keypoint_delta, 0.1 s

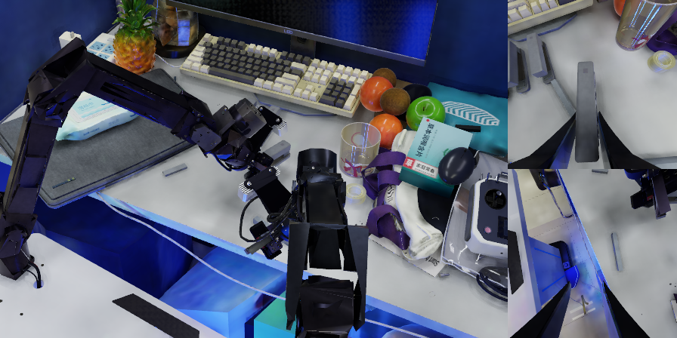R 24 924 810, -38 83 42, 76 1 65, 39. L 12 976 1042, 45 77 45, 69 3 -73, 27. Camera 1024, 0 69 73, 100 0 0

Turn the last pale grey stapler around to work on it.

R500500500497500497503500503 L478503504513497474540499469
